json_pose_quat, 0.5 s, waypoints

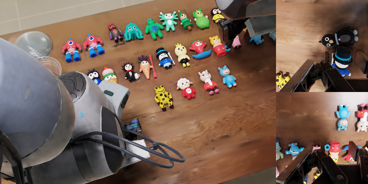R 463 -369 104, -1 1 -100, -6 100 1, 50. L 300 -9 21, 1 -24 -97, -3 97 -24, 53. Camera -20 44 864, 47 -14 -87, -28 -96 0
{"right": {"position": [0.463, -0.369, 0.104], "rotation": [0.007, 0.029, -1.000, -0.006], "gripper": 0.050}, "left": {"position": [0.300, -0.009, 0.021], "rotation": [0.003, -0.015, 0.993, -0.118], "gripper": 0.053}}

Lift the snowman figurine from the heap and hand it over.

{"right": {"position": [0.463, -0.368, 0.104], "rotation": [0.007, 0.028, -1.000, -0.007]}, "left": {"position": [0.299, -0.009, 0.020], "gripper": 0.011}}
